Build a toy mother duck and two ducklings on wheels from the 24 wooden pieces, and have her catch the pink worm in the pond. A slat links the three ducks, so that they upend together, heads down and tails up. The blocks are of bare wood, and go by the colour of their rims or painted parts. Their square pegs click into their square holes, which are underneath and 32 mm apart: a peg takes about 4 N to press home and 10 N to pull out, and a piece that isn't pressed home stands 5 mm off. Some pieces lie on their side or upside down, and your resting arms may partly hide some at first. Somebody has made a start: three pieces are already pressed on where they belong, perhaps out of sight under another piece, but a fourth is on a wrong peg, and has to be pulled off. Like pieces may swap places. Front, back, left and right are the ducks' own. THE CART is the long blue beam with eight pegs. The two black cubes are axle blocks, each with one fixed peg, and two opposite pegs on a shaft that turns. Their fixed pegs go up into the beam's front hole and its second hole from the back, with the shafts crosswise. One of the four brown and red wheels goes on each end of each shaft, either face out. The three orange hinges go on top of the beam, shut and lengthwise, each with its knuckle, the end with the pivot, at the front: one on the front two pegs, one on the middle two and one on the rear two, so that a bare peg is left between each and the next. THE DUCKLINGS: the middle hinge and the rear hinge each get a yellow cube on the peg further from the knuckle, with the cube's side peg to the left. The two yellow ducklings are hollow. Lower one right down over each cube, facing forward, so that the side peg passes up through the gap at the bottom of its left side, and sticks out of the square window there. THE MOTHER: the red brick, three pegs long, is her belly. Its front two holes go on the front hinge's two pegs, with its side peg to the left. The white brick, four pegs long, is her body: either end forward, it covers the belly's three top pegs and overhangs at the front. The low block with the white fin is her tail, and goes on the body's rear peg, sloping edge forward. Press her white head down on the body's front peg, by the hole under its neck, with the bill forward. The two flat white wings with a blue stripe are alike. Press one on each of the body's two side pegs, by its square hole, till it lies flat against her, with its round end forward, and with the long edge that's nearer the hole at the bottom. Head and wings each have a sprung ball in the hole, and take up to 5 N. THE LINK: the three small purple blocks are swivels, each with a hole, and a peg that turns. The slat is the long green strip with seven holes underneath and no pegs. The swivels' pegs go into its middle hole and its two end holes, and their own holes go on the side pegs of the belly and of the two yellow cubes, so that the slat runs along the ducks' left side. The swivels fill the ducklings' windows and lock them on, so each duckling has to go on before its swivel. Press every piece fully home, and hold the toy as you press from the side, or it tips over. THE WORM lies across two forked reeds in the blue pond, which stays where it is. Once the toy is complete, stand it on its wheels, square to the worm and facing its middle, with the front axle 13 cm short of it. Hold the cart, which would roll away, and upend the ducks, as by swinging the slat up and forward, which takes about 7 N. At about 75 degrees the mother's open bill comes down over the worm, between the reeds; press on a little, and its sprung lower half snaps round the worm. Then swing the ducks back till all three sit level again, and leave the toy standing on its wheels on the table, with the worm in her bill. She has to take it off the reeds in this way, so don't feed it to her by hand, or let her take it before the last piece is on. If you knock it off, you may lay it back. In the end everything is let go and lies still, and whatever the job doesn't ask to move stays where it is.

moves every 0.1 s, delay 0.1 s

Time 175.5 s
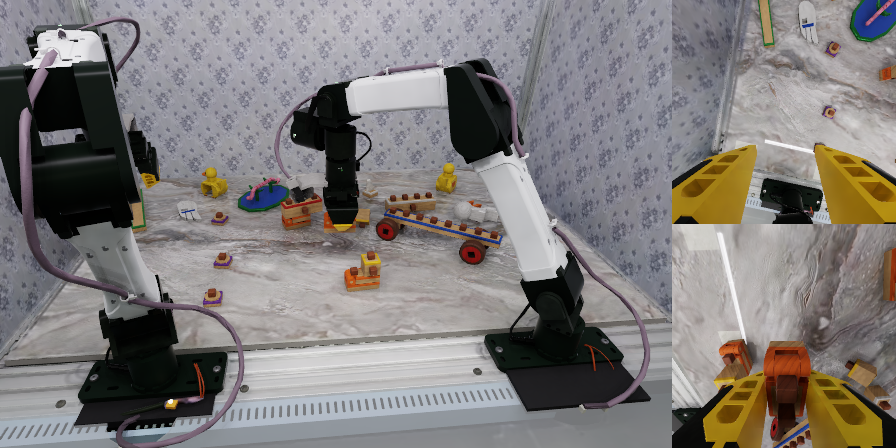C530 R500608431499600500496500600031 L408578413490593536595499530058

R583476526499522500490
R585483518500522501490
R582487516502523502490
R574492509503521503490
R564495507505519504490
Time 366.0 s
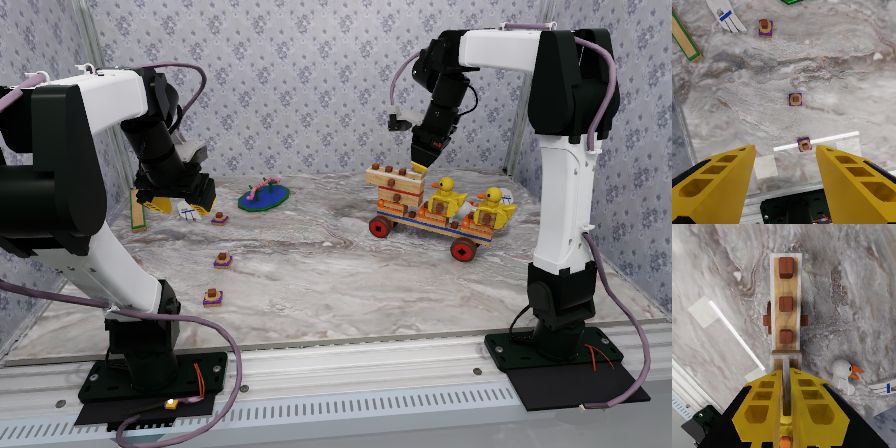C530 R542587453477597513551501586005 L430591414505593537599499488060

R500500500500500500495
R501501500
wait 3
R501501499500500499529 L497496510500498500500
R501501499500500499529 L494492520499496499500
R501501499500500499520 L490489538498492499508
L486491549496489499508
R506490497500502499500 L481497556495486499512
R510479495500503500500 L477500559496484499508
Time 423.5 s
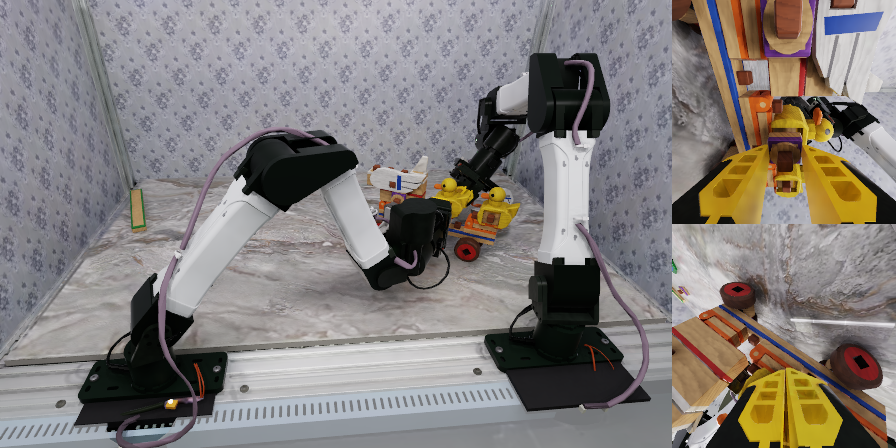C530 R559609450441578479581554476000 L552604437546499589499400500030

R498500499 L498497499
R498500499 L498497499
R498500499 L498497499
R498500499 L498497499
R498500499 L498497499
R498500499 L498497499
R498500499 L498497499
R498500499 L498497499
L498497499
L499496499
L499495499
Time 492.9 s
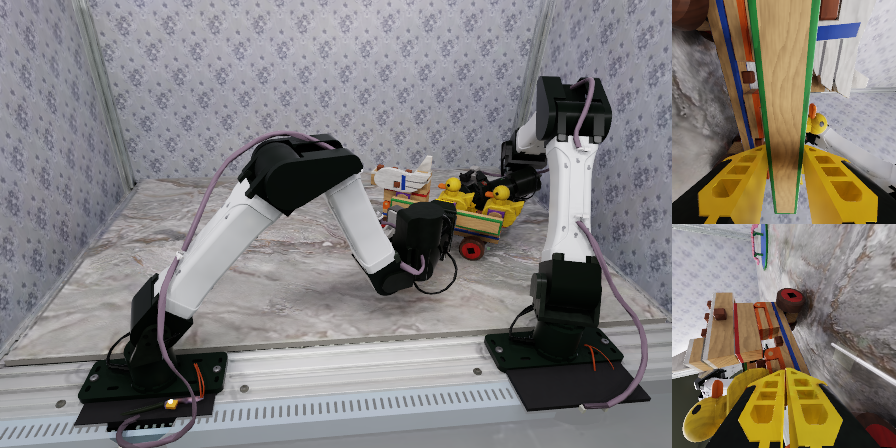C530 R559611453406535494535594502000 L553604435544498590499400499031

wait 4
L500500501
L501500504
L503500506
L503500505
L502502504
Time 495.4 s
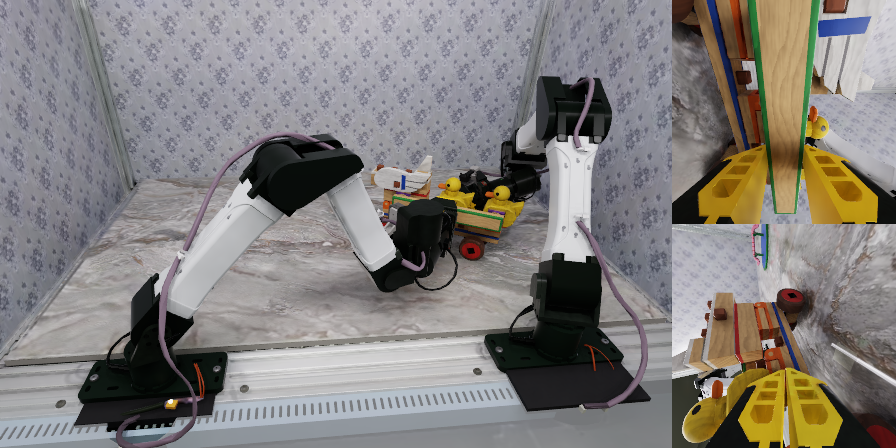C530 R559611453406535494534594502000 L554604437544498590498400498031

R493503473488492497500 L487490526502495497490
R492504471487491496500 L486489528502494497490
R492504468486490496500 L485489530502494496490
R492504467486489496500 L484488530502493496490
R492504467486489496500 L484488530502493496490
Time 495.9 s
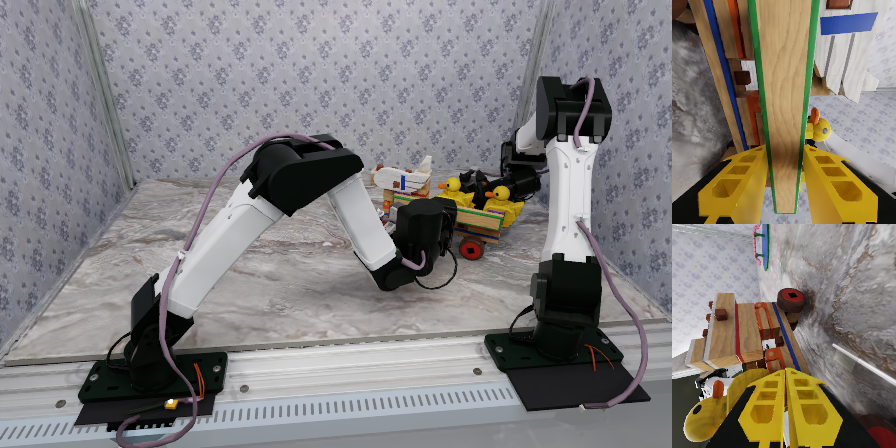C530 R559611453406534495534594501000 L554604438545498590498400498031

R492504468486489496500 L484488530502493496490
R492504468486490496500 L484488530502493496490
R492504467486489496500 L484488530502493496490
R492504468486489496500 L484488530502493496490
R492504467486489496500 L484488530502493496490
R492504468486490496500 L484488530502493496490
R492504467486490496500 L484488530502493496490
R492504470487492496500 L486490523502496497490
R493503473489495497500 L487492517501498497490
R493503474489495497500 L488493516501499498490
R493503475489496497500 L489494512501500498490
R492503475489496497500 L489495509501501498490
R492504476489497497500 L490496506501502499490
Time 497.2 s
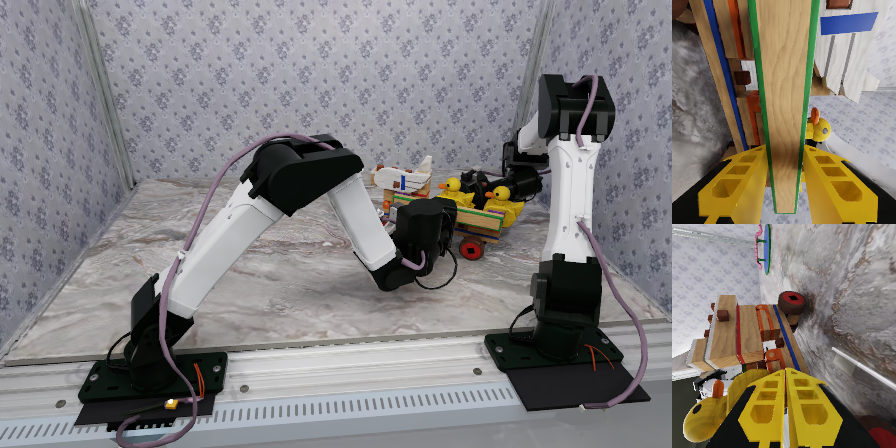C530 R559611453406534498534594503000 L554604438545497589498400498031

R493505476489496497500 L491496506
R493505478489497498500 L492497504500503500490
R494505479490497498500 L493498502499504500490
R494505481491497498500 L494499500499504500490
R494505482491497498500 L495500500499504501490
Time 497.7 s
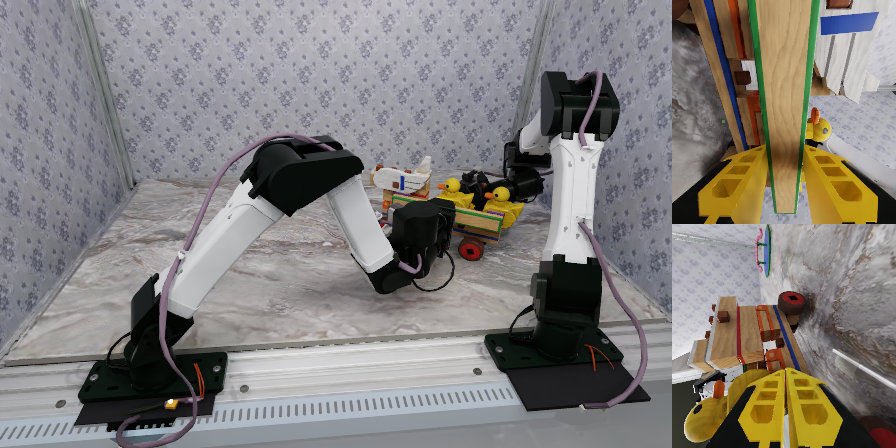C530 R558611452406534501534594502000 L553604437546496589497400497031

R495505483492498498500 L496500499498504501490
R495505484492497498500 L496500500498504501490
R495505484492497498500 L496500500498504501490
R495505484492496498500 L496500501498504501490
R495505484492496498500 L496500501498504501490
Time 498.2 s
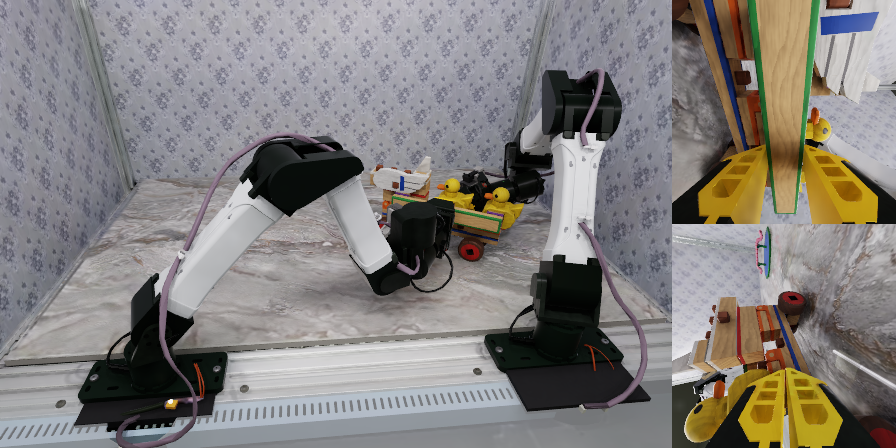C530 R558610452406534502534594501000 L553604436547495588497400496031

R495505484492496498500 L496500501498504501490
R495505484492496498500 L496500501498503502490
R495505484492496498500 L496500500498503502490
R495505484492496498500 L496500501498503502490
R496504488494498498500 L497500500498503501490
R498502492497500499500 L497500499499503500490
R498501494498501500500 L497500498
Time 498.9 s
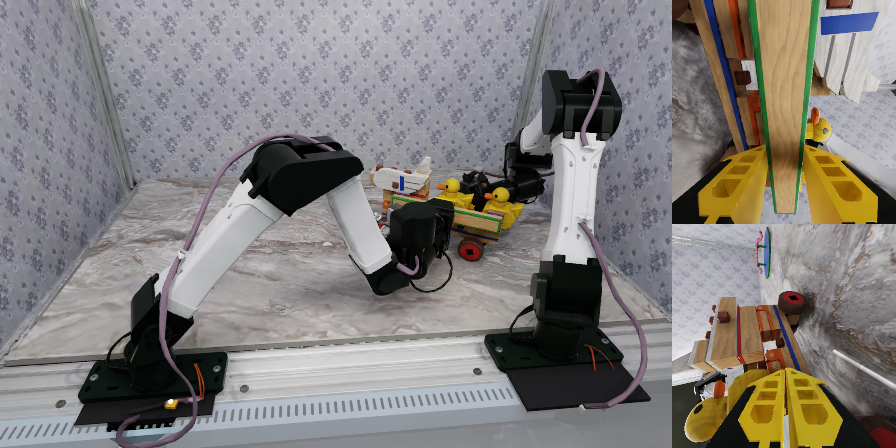C530 R558610452406534502534594501000 L553604436547495588497400496031

R499500496499502500500 L498500497
R505497508498501498514 L497500498500503500529
R511493519497499496507 L497500498500503500529
R513468524498496483540 L497500498500503500525
R514450523498495471540 L497500496
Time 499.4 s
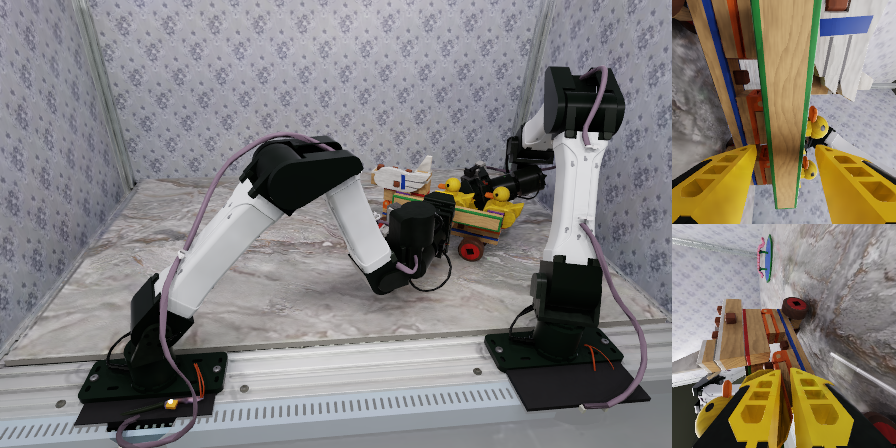C530 R559609453406535504535593504009 L553604437548495587497400496059

R513441508497499461540 L497500495
R514433497498503456540 L498497496
R521452494498512454536 L494495488
R528476500498519454517 L490493479
R535518511496527456500 L483493465501499498500
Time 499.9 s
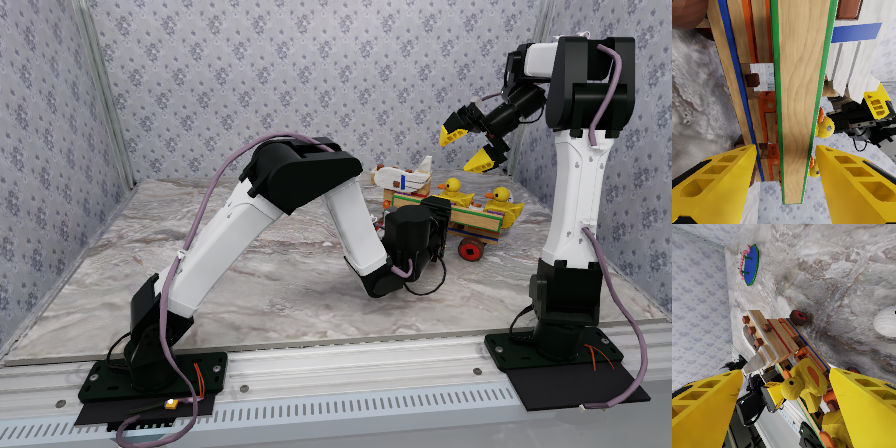C530 R561582459432573508573567513089 L551607436550497587499400497059

R539542526499531457500 L481488454501498496500
R542564538505535458500 L487464461502497496500
R544574547512537459500 L493442477502496495500
R543566549519537464500 L498423498502495495500
R541551551525535468500 L499425510501494499500
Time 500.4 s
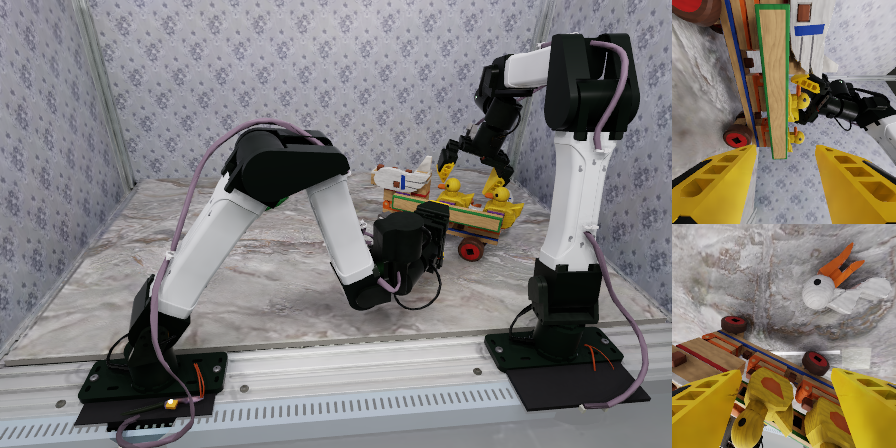C530 R568599457473596510595528486091 L548601421553496585497400497059

R536532552527529476500 L503440517499495504500
R530520551526522482500 L506452523498495507500
R523506546522515488500 L509470530497495509495
R517500538517511492500 L512484533497496509495
R513498530513508494500 L514497531497498508500
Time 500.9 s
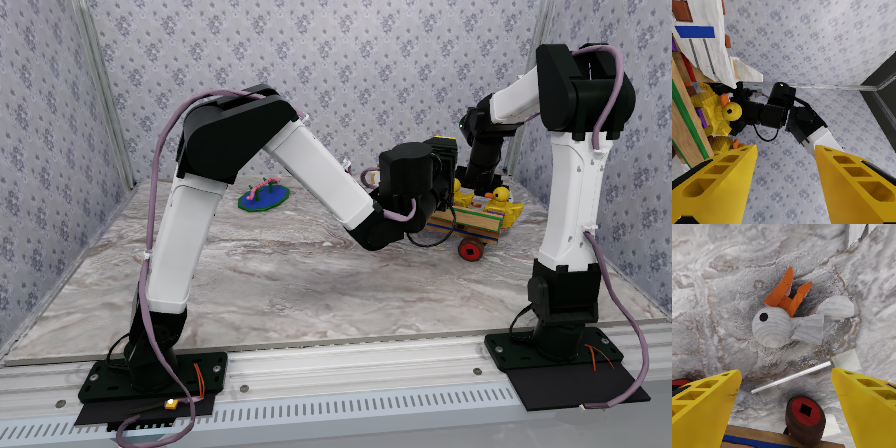C530 R576618465504596527593507463091 L549571428548490587490401494056

R511500524509506495500 L515506528497499508500
R510501520508505495500 L514515518497500508500
R510501519507504495500 L513521510497500508500
R508502517506504496500 L510522505497500508500
R506503513504503497500 L509518504497500506500
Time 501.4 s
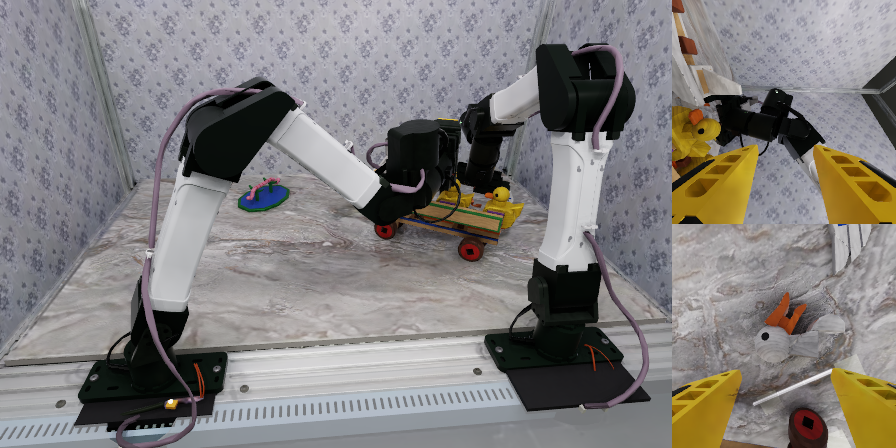C530 R578617468507594533591507460091 L551567435546491588491401494055

R504502509503502498500 L508505515500501510500
R502499506 L508493526503502515500
R501498504 L502474542507504522500
R500498502 L495461552510505528500
L487453553512507533500
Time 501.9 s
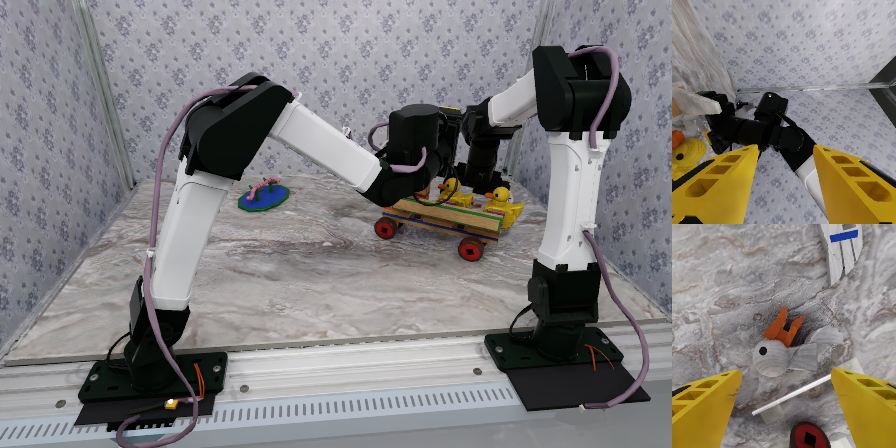C530 R579618471511593536591505458091 L551562445549493587501400491055

L482447547513509535500
L473445538513511537500
L465440531514513537500
L452451526512515541500
L444464522509517545500
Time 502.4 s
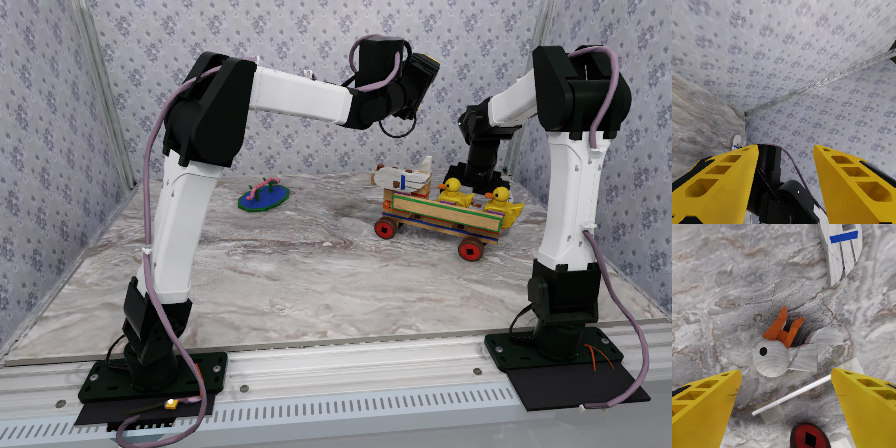C530 R579618472511593536591505458091 L542545466555499583532408478055

L437495512501521547500
L436519502494523548500
L437545486485526545500
L439557474479528540500
L442563460473529532500
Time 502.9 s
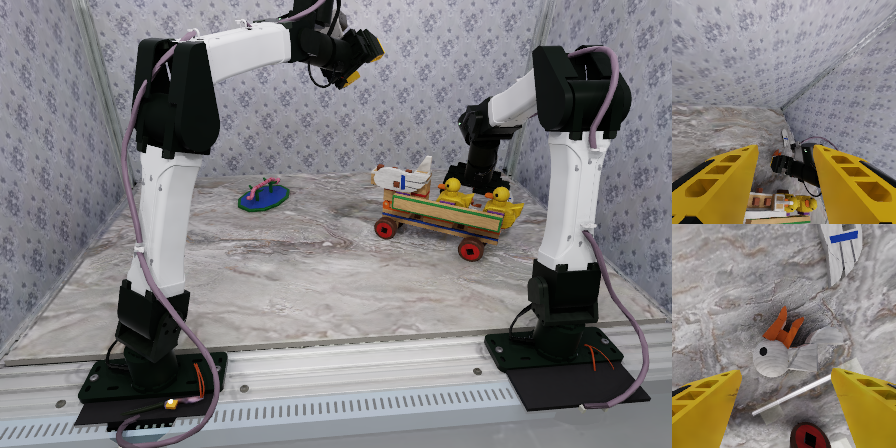C530 R579618472511593536591505458091 L512541479563533570569436467055

L443564452469528525500
L444560442464527517500
L445556435460527510500
R499501498 L450543431459524501500
L455529427459522495500
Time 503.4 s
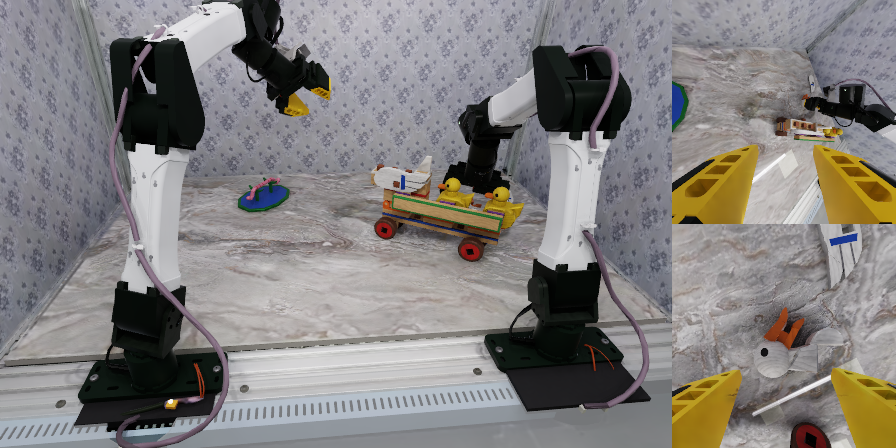C530 R579618472511592537591506458091 L486558466565568534576442470055

L476516441470516494500
L493506457481512494500
L504503471488509496500
L506502480492507497500
L505502486494505498500
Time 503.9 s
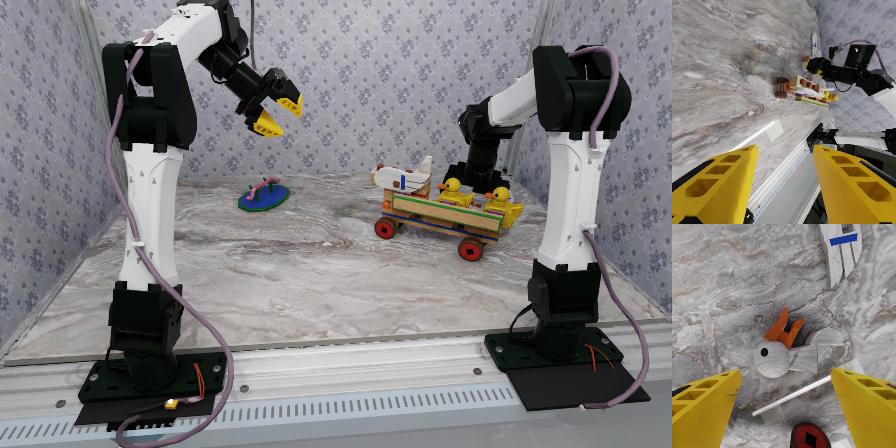C530 R579618472511592537591506458091 L476563454570571509570433478055

L505502489495504498500
L504503492496503499500
L503502495497502499500
L503501497
L502500498
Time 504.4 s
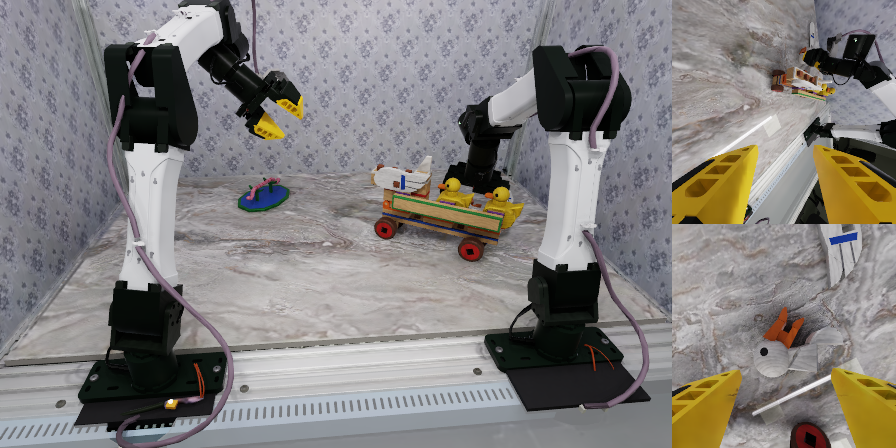C530 R579618472511593536591505458091 L477563451572569503568430478055

hold
hold
hold
L493497491495500497500
L487496482492498493500
L488496482492498494500
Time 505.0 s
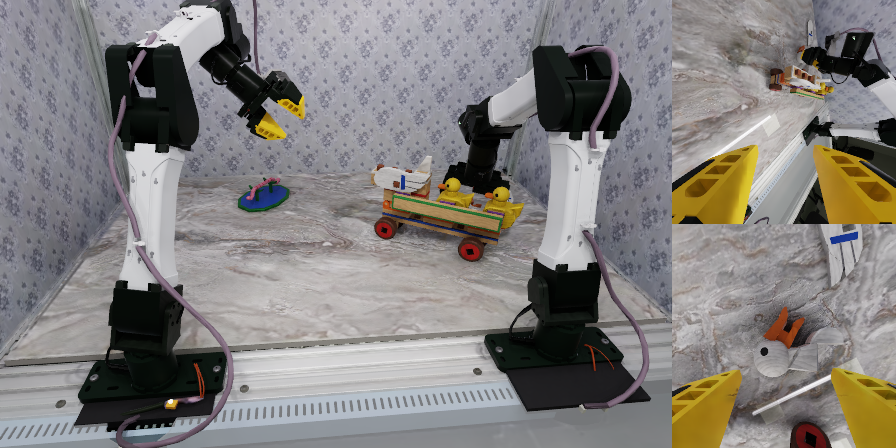C530 R579618472511593536591506458091 L477563450573568501566429478055

L488497483493498496500
L493490485497498498500
L495490484497499499500
L495491485497499500500
L494491485497499500500
